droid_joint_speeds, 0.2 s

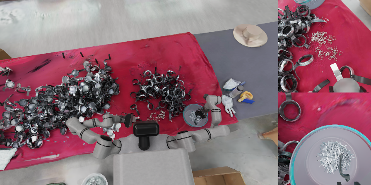R joints 14 63 -87 -72 -110 -98 206, 256 -492 133, -1 2 -100, -58 -82 -1, 30. L joints -35 -69 132 133 126 58 -152, 262 72 160, 27 -48 -83, -87 26 -43, 55. Camera -170 31 1421, 47 -2 -88, -6 -100 -1

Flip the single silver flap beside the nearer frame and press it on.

[-0.01, -0.15, 0.22, -0.18, 0.30, -0.25, 0.10, 0.54, 0.35, 0.18, 0.01, 0.01, 0.02, -0.60, 0.55, 0.37]
